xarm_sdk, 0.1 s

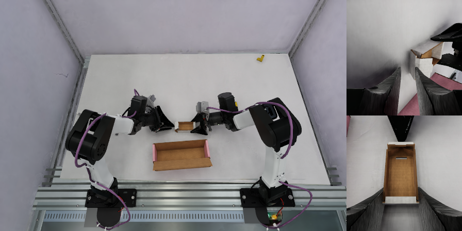R 308 -29 18, 0 95 -31, 100 0 0, 45. L 313 73 21, 38 -71 -59, 3 -63 77, 20. Camera -167 21 946, 50 4 -87, 0 -100 -4
right.set_servo_cartesian([307.8, -29.1, 18.1, -179.6, -72.1, 89.7])
right.set_gripper_position(446)
left.set_servo_cartesian([313.3, 72.6, 20.9, 127.5, -12.6, 18.5])
left.set_gripper_position(198)

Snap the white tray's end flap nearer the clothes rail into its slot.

right.set_servo_cartesian([310.7, -30.4, 18.6, -179.4, -71.9, 89.0])
right.set_gripper_position(380)
left.set_servo_cartesian([313.2, 67.5, 25.1, 125.9, -12.5, 17.9])
left.set_gripper_position(213)
